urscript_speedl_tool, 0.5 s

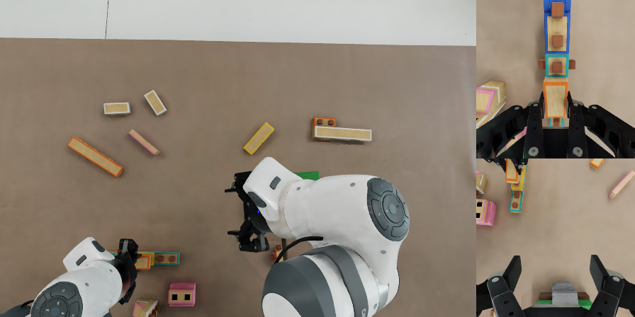R -2 632 -14, -52 85 -3, -7 0 100, 80. L -236 793 -144, 0 100 1, 3 -1 100, 32. Camera 864, 2 99 15, 100 -2 0

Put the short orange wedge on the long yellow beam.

speedl(in_tool([0.000, 0.000, 0.000, 0.00, 0.00, 0.00]), a=5) # right
rq_move(24) # right
speedl(in_tool([0.000, -0.001, 0.002, 0.00, 0.00, 0.00]), a=5) # left
rq_move(255) # left
